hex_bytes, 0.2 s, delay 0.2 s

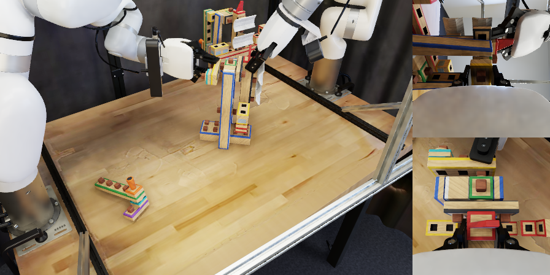R 129 444 853, -50 86 7, 15 1 99, 31. L 23 461 871, 91 1 -42, 2 -100 0, 31. Camera 700, 0 64 77, 100 0 0

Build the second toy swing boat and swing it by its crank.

7FF81080E7F57FB801FFF7FA812802815817814FFF
